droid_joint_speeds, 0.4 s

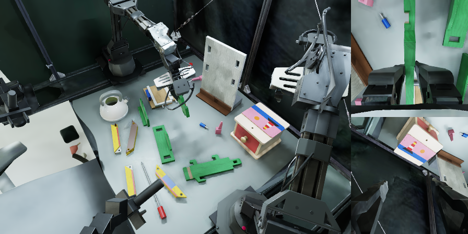R joints -55 -40 11 0 90 -3, 176 -342 365, 39 27 -88, -62 79 -4, 61. L joints 4 16 -6 7 73 15, 59 18 153, 12 -11 -99, -96 23 -14, 12. Camera -311 -529 794, 35 55 -76, 84 -55 -1

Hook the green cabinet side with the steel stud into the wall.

[0.00, 0.01, -0.01, -0.01, 0.01, 0.00, 0.00, -0.11, 0.09, 0.05, 0.42, 0.21, 0.24, 1.00]
